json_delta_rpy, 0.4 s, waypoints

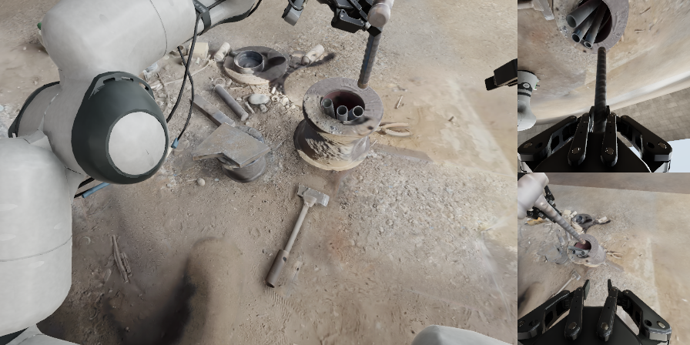R 461 -414 467, 53 18 -83, 27 -96 -4, 42. L 623 -219 481, -20 -81 -55, 89 -38 24, 28. Camera -16 -3 845, 59 3 -81, 3 -100 -2

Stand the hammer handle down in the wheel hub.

{"right": {"position": {"x": 0.0, "y": 0.0, "z": 0.1}}, "left": {"position": {"x": 3.8, "y": -4.8, "z": 0.4}, "rotation": {"roll": -0.2, "pitch": 1.2, "yaw": 1.5}, "grip": 0.00}}
